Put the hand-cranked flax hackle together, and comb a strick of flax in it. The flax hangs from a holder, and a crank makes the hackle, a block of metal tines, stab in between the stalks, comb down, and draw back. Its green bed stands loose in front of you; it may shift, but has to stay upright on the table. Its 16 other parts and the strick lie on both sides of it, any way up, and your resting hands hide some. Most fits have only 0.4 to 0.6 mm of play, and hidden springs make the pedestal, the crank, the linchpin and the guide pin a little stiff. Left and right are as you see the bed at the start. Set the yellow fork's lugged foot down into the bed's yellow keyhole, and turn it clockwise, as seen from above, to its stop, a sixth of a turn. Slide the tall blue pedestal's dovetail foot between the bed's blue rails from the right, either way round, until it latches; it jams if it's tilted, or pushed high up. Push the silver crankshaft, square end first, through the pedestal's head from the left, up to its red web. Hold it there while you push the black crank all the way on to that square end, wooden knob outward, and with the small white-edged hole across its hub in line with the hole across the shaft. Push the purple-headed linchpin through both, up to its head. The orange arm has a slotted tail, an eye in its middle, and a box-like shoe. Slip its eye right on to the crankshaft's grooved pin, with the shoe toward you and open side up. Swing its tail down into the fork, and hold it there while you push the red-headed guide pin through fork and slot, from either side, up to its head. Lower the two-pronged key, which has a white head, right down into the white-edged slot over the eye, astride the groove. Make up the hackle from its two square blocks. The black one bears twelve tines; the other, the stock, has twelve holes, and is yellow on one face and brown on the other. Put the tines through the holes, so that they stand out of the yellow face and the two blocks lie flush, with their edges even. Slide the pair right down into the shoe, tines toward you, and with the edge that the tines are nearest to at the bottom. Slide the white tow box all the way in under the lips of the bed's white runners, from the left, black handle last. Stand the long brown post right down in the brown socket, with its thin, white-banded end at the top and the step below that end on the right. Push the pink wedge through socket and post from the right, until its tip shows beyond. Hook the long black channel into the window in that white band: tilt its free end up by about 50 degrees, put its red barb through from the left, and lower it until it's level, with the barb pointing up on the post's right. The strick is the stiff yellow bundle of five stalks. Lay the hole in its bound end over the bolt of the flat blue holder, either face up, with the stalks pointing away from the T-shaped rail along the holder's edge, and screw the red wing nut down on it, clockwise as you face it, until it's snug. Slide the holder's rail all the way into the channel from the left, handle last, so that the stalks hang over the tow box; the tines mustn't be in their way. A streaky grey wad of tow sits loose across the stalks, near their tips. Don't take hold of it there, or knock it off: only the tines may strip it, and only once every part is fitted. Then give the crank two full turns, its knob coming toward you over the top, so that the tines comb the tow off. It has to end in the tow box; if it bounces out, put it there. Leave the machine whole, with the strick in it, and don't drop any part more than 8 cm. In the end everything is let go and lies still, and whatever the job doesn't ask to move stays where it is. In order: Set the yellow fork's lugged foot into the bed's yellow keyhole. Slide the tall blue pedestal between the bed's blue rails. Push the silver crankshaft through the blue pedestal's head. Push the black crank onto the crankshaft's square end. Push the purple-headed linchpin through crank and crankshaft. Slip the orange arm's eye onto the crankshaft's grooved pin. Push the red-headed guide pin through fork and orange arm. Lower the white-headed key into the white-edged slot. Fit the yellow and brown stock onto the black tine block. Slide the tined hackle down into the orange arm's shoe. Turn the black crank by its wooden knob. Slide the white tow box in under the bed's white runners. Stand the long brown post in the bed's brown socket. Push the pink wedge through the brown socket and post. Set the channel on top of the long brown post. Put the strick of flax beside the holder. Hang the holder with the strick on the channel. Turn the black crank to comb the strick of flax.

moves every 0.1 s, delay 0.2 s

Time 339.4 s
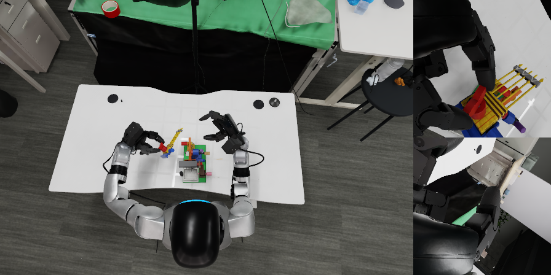C569 R498696336405531501477428565060e534724282 L453726331590524465478455413036e421702278

R510486489528505491500 L537466501482502473490
R510488490526505492500 L537465502483502473490
R507494495515503495500 L536465502483502474490
R504497499507502498500 L534465502483501474490
